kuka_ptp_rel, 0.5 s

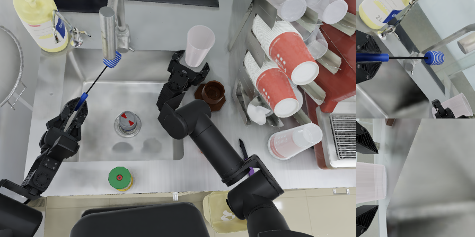R joints -29 -14 39 -81 127 -12 69, 626 -181 305, 77 -44 -47, 50 87 1, 84. L joints 29 37 -10 -139 -5 26 3, 421 173 393, 92 -29 -28, -39 -78 -48, 15. Camera 147 -7 1165, 28 -13 -95, -3 -99 12

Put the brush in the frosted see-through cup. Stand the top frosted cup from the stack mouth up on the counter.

R: PTP_REL {A1 -0.74, A2 -0.57, A3 1.37, A4 0.52, A5 -0.80, A6 0.77, A7 0.60}
R: GRIP(95.6)
L: GRIP(0.2)
